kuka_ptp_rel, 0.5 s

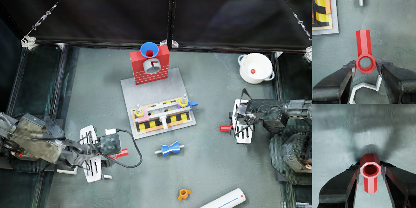R joints -22 -4 52 0 43 161, 88 -247 16, 0 -3 -100, -100 3 0, 27. L joints -21 -21 44 25 45 -52, -50 168 140, 13 -47 -87, -96 -27 0, 27. Camera -180 24 943, 36 2 -93, 5 -100 0

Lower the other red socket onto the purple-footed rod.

R: PTP_REL {A1 2.37, A2 -1.85, A3 -3.03, A4 0.27, A5 3.98, A6 0.21}
R: GRIP(0.0)
L: PTP_REL {A1 2.58, A2 4.96, A3 1.08, A4 1.68, A5 -6.43, A6 -0.73}
L: GRIP(0.0)
